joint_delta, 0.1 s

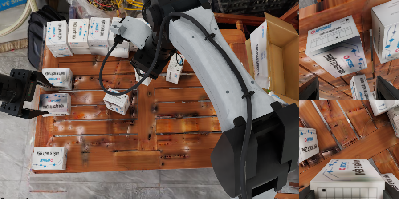R joints 28 125 117 -73 -14 -38, 389 23 119, 2 28 -96, 92 -38 -9, 51. L joints 23 99 65 -60 28 -58, 292 266 67, 13 -46 -88, 98 -10 19, 63. Camera 100 -15 703, 32 3 -95, 10 -99 0

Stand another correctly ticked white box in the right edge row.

R491422500471527574458 L455416477517473555513
